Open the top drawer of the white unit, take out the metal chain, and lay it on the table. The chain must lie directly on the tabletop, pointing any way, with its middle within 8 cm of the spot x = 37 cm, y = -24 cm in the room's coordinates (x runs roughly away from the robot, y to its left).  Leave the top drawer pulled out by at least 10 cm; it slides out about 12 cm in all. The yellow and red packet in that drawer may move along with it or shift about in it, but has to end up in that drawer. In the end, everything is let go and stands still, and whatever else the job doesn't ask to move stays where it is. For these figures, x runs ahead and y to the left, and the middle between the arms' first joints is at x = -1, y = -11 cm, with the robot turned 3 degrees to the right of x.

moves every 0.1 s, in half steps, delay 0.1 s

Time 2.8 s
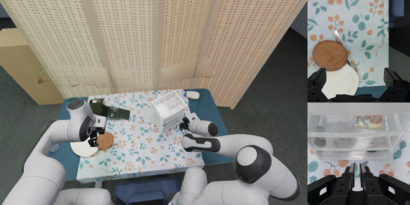C551 R548751399467577555585500552009e589636286 L415714355501600500502500400085e416628237

hold
hold
hold
hold
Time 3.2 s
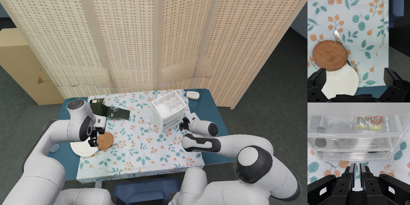C551 R547751399466576555585500552009e590637286 L415714355501600500502500400085e416628237

R484506514
R466512530
R468510528
R467506536
R475502539502508500500
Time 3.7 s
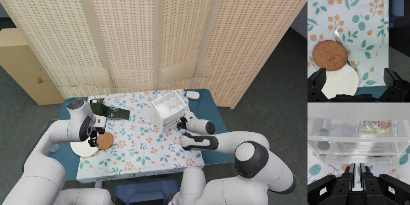C551 R542753402464577553583501556009e589638292 L415714355501600500502500400085e416628237

R483500540502510498500
R490500533500510498500
R494496530500510498500
R499494526500510498500
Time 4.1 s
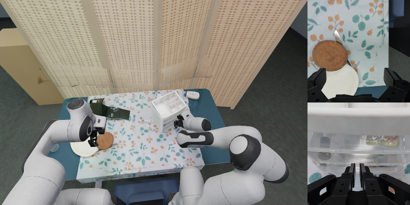C551 R538754407463576553583501556009e588638298 L415714355501600500502500400085e416628237

R501492524500510498500
R499492522500510498500
R502492518500510498500
R500492518500510498500
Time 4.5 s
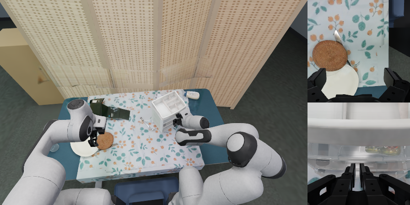C551 R537754409463576553583502555009e587638301 L415714355501600500502500400085e416628237

R502492518500510496500
R502492516502510496500
R504492513500508498500
R505492509500508498500
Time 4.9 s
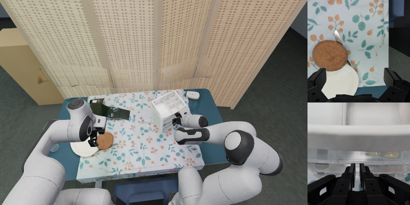C551 R536754411464577553583501555009e585638303 L415714355501600500502500400085e416628237

R505492507500508500500
R505492507500508500500
R505492507500508500500
R505492507500508498500
R503492504500506498500
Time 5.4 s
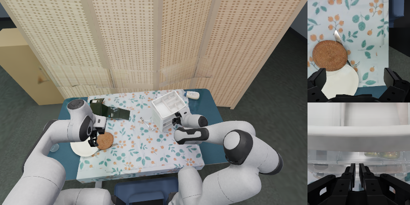C551 R536754411465577554584501554009e584638303 L415714355501600500502500400085e416628237

R504494502
hold
R500500496
R499502496
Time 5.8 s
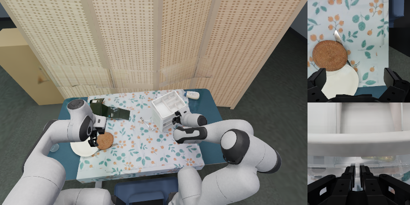C551 R537753413467577555586500552009e582636304 L415714355501600500502500400085e416628237

R497502494
R497502494
R497502494
R497502496
R499502496
hold
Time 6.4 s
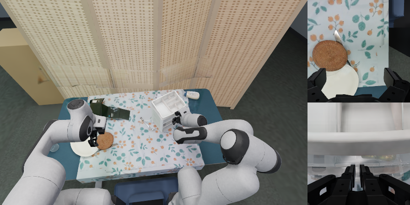C551 R537753412467577554586500552009e582636304 L415714355501600500502500400085e416628237

hold
hold
hold
R502500500502500500527
R500500500502500500527
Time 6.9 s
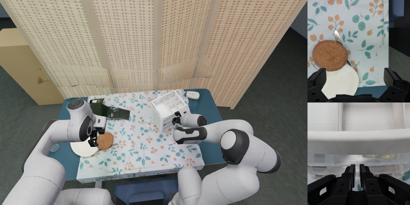C551 R537753412467577555586500552010e582636304 L415714355501600500502500400085e416628237

R500500500500500500524
R500502498500498500515
R507500491500498500508
R514496486502498500507
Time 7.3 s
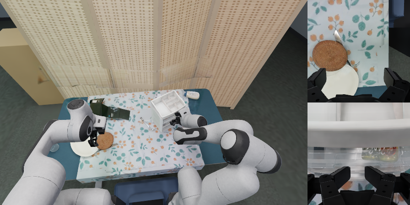C551 R537754411467577555586501551029e582636303 L415714355501600500502500400085e416628237

R527494463502498500507
R542500439500498500508
R537498446500498500507
R540496440502498500507
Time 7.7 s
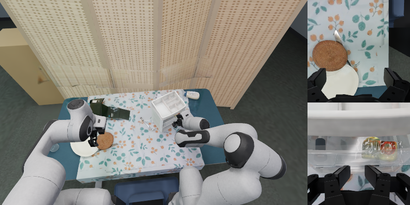C551 R540754406467577555586500551029e584636298 L415714355501600500502500400085e416628237

R542496439502498500507
R542498437500498500507
R540498440500498500507
R532496450500498500507
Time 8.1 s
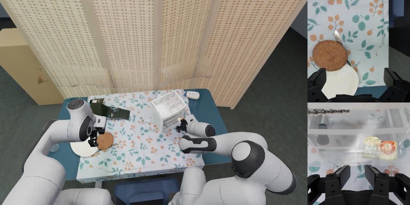C551 R546753395467577555586500551029e587635287 L415714355501600500502500400085e416628237

R527498459500498500507
R522498466500496502507
R517498476500496502507
R515496480500496502507
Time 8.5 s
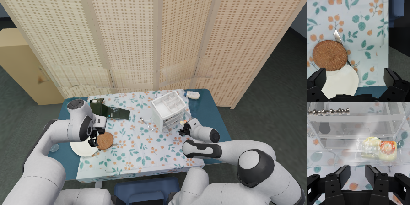C551 R550753390467577555586500551029e589636280 L415714355501600500502500400085e416628237

R514498482500498500507
R514498482500498500507
R514498484500498500507
R514498484500498500507
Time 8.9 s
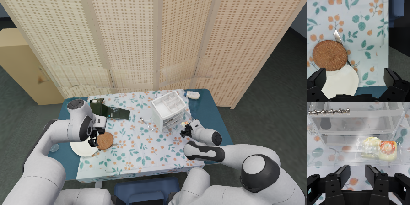C551 R551753387467576555586500551029e590636276 L415714355501600500502500400085e416628237

R510498487500498500507
R507498493500498500507
R504498497500498500507
R504498499498496500507
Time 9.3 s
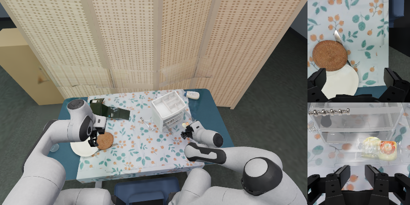C551 R552753386467576556586500551029e590637274 L415714355501600500502500400085e416628237

R504498499498496500507
R504498499498496500507
R502498500500498500507
R501498504500498500507
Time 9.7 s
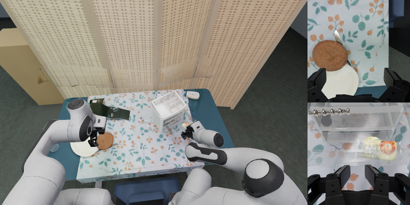C551 R553753385467577555586500551029e591637272 L415714355501600500502500400085e416628237

R500498504500498500507
R500498504500498500507
R500498504500500500507
R500498504500500500507
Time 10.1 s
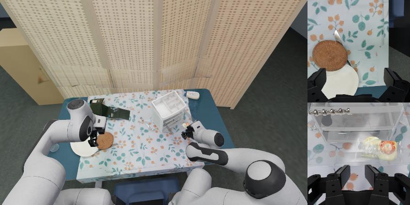C551 R553753385466577554585501552029e592638272 L415714355501600500502500400085e416628237

R498498502500500500507
R498498502500500500507
R500498498500500500495
R503498494500500500495
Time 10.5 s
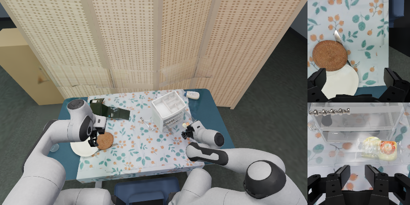C551 R553753385466577554585500552029e592638271 L415714355501600500502500400085e416628237

R503498494500500500495
R503500494
R503504492
R501504494
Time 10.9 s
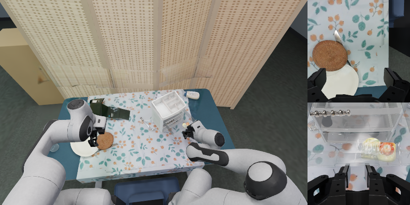C551 R553753385466576555585500553024e592638271 L415714355501600500502500400085e416628237

R501504494
R501504494
R501504494
R501504494
R501504494
R501504494
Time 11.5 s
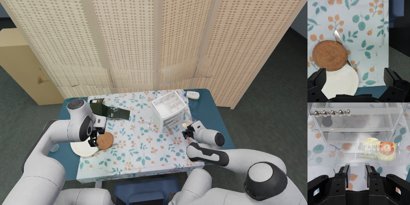C551 R553753385466577555585500553024e592638270 L415714355501600500502500400085e416628237

R501504494
R499504496
R498502498
hold
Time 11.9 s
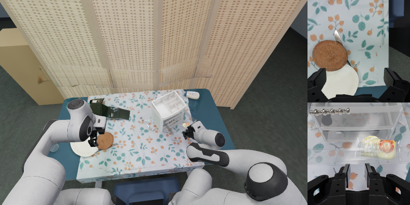C551 R554753385466577555585500552024e592638270 L415714355501600500502500400085e416628237

hold
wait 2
R508502487500500500489
R515500474500500500489
R517470460502500500492
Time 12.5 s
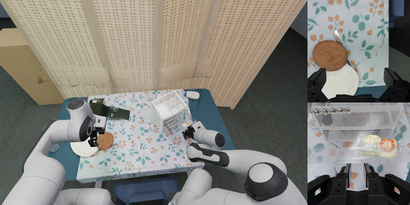C551 R554753384466577554586501552016e591638268 L415714355501600500502500400085e416628237

R514438453502496498500
R491394463504496499500
R471362476508496501500
R447376504508498503500e498552387
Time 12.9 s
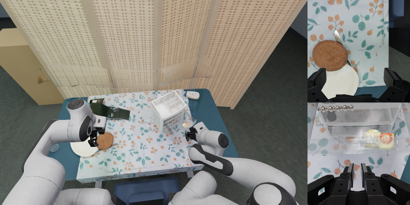C551 R555743378467579552585501552012e588640253 L415714355501600500502500400085e416628237

R430404526508498503500e511528459
R427436535
R429472552504496502500
R437496569506492503500
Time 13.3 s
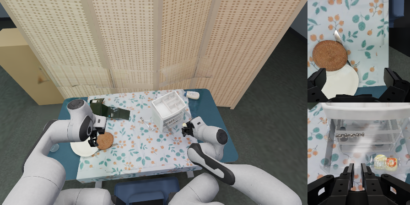C551 R544731381465576555585501553012e588643246 L415714355501600500502500400085e416628237

R457506569508494501500
R464516580508494501500
R465520586510494501500e510470646
R472516577508494501500
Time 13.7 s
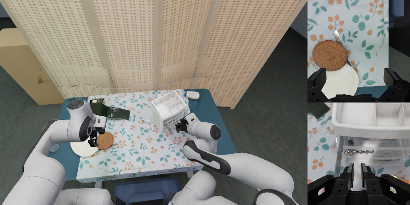C551 R536732389459572556582502557012e591640260 L415714355501600500502500400085e416628237

R473532575506496499500
R477542572
R487540557505502495500
R489540553503502494500
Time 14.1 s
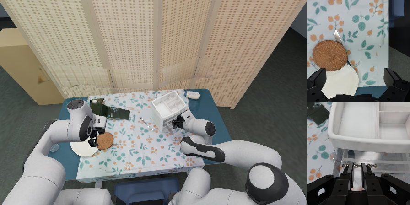C551 R531736396456570556581503559012e593639275 L415714355501600500502500400085e416628237

R492536551503502494500
R494532550503502494500
R495524544503502494500
R497518538505502495500
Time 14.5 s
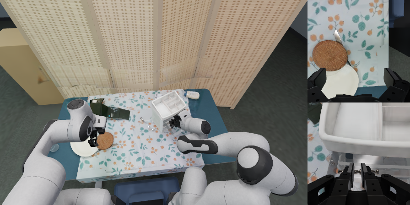C551 R528743402457571556581503559012e589637289 L415714355501600500502500400085e416628237

R500514534505502495500
R502514531505502495500
R502512531505502495500
R503508527505500495500
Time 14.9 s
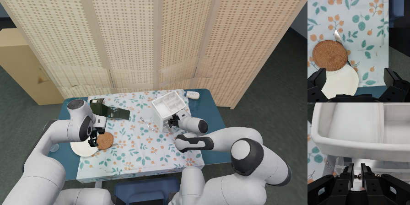C551 R527745404457571556581503558012e587637295 L415714355501600500502500400085e416628237

R503508527505500495500
R503508527507500495500
R503506525507500495500
R503502521507500495500
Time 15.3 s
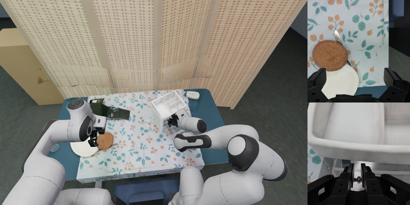C551 R526747406457571556582503558012e586637298 L415714355501600500502500400085e416628237

R506498519505498495500
R508496517505498495500
R508496515505500495500
R508498515505498495500
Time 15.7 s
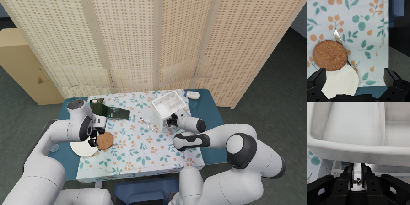C551 R526747406458571556582503558012e585637300 L415714355501600500502500400085e416628237

R506498513504500497500
R503498508
R501498504
hold
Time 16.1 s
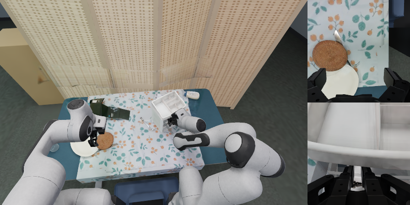C551 R526747408459571557581500558012e584637301 L415714355501600500502500400085e416628237

hold
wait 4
R503500490493500495500
R508502483487502492500
R516502470478504485500
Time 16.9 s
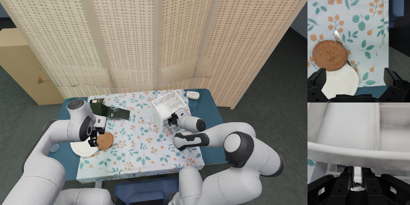C551 R527747408459571557581500558012e583636300 L415714355501600500502500400085e416628237

R525502459468506480500
R530502451463508475500
R535504448461510473500
R534506450463510475500
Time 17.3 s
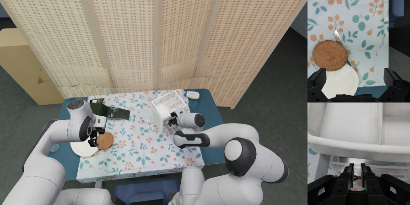C551 R529747404466581547582501558012e581632294 L415714355501600500502500400085e416628237

R534506454467510476500
R531504462472510480500
R528502469476510483500
R525502479481508488500
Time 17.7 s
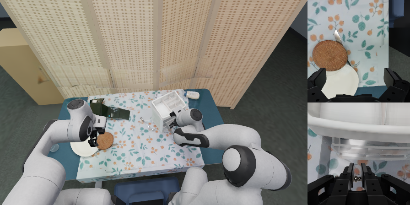C551 R532747397476590535583501556012e576629287 L415714355501600500502500400085e416628237

R520500486485508490500
R517480494491506493500
R512462498493506493500
R510460497492522497512
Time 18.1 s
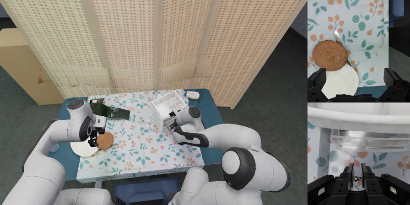C551 R533747395481593530584500555012e575628285 L415714355501600500502500400085e416628237

R508466497488538501512
R509474493484556502509
R509480491482570502500
R511484491478586499500
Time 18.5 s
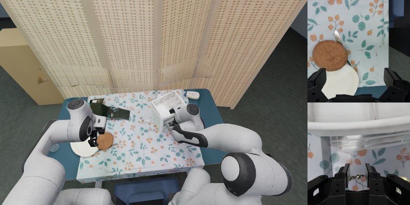C551 R533743395483594528592504539024e573627283 L415714355501600500502500400085e416628237

R513488494474598499500
R513492494470608498500
R515492496468616498500
R516494498468616496500
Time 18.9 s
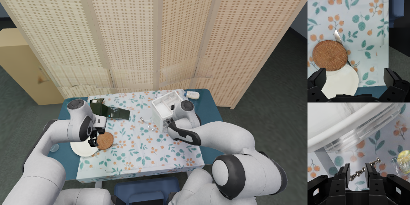C551 R532742393492597521599510492024e565624282 L415714355501600500502500400085e416628237

R516494498468614496500
R518494500472604497500
R518494500474596495500
R518494500478582495500
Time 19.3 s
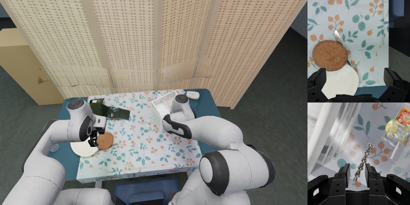C551 R531742391498600508580507441024e557622286 L415714355501600500502500400085e416628237

R518494500480572496500
R516494500485550494500
R516494502491530495500
R514492502493516495500
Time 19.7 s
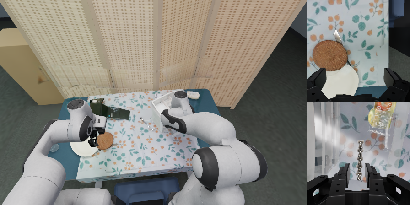C551 R532742391499600501558501418024e552622289 L415714355501600500502500400085e416628237

R512492499495510495500
R512492499497508496500
R512492499497508496500
R510492499497506496500
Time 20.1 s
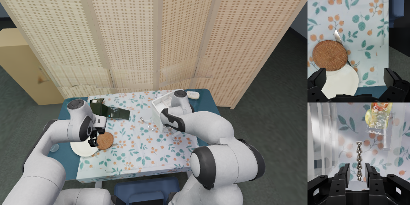C551 R533741391500600499554499416024e551621289 L415714355501600500502500400085e416628237

R508494499
R504498500
hold
hold
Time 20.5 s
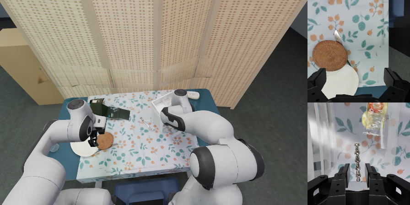C551 R533741391501600498552498415024e550621289 L415714355501600500502500400085e416628237

hold
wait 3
R502512500
R502522500502498500500
R502524500
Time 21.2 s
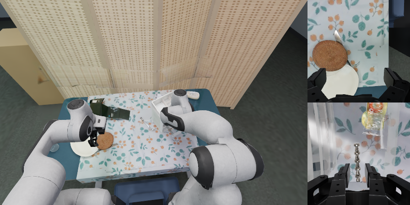C551 R534741391501600497552497415024e550621290 L415714355501600500502500400085e416628237

R500530502
R498532502
R498532502
R496532500501496504500
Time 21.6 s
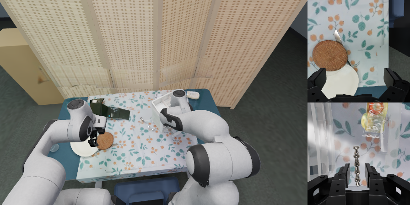C551 R534744392504600497552496415024e547621292 L415714355501600500502500400085e416628237

R494532499501496506500
R492532499503496506500
R492526499503496506500
R492520499503498506500
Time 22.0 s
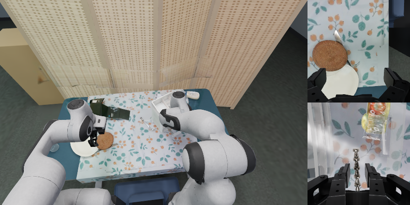C551 R535747392504600497552495415024e545622293 L415714355501600500502500400085e416628237

R490514499503498508500
R490512499503498508500
R490510499503496508500
R490510499503496506500
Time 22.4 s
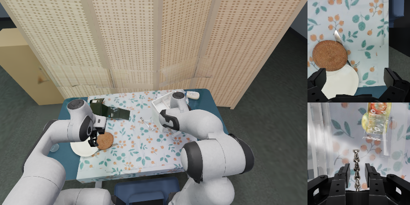C551 R535748392504600497552495415024e544622294 L415714355501600500502500400085e416628237

R492508497501498506500
R494506497
R498504498
hold
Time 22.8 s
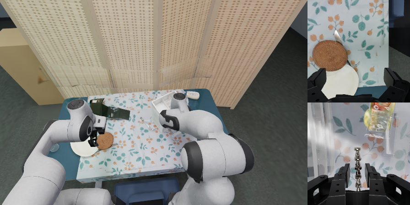C551 R534749391501600498553498415024e545622294 L415714355501600500502500400085e416628237

hold
hold
hold
R500498502500500500476
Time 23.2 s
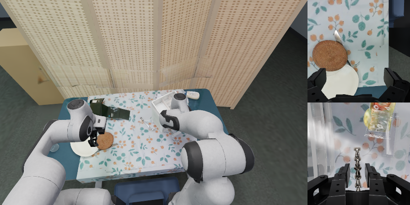C551 R534749391501600498553498416024e545622294 L415714355501600500502500400085e416628237

R500500502500500500476
R500498500500500498479
R500498502500500498488
R502480502500500498490
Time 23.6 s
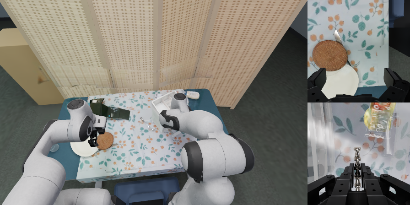C551 R534749391501600498553498416011e545622294 L415714355501600500502500400085e416628237

R505464505500500498490
R509430505500500498490
R511398505
R507384495
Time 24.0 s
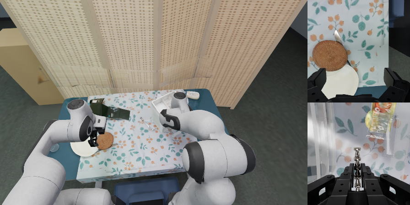C551 R534745393501600498555498416011e548622292 L415714355501600500502500400085e416628237

R502382486
R504414484
R506444485
R512470487
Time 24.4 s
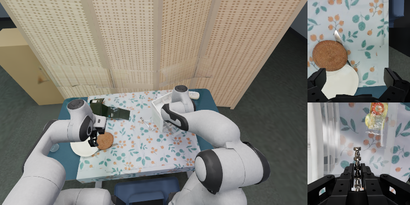C551 R532732392499600499555500416010e554622286 L415714355501600500502500400085e416628237

R513484490499504494490
R515488490499504494490
R515488492499504494490
R511488493
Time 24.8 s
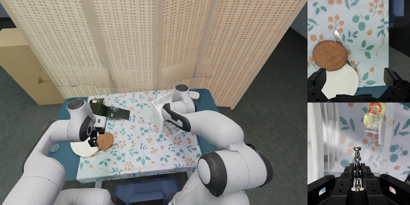C551 R533731392500600498554499416011e556622285 L415714355501600500502500400085e416628237

R507490495
R504492499
R502496500
R500498500
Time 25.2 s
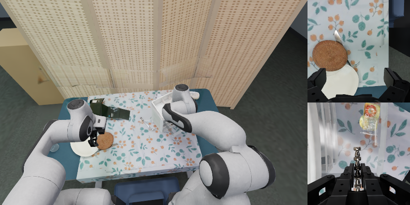C551 R534730391501600498553498415011e557622284 L415714355501600500502500400085e416628237

hold
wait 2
R473494487
R449486472
R412482449
